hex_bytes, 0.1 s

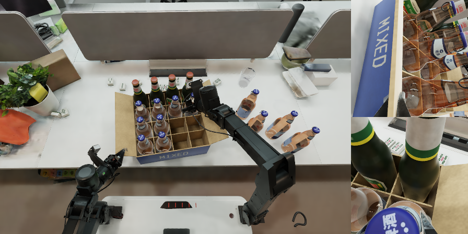R 79 704 480, -34 64 69, 90 0 43, 41. L -224 742 242, 40 37 84, 56 -82 9, 4. Camera 896, 0 87 48, 100 0 0

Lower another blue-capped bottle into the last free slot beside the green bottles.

7E87FF813800800800FFF800800800800800800FFF
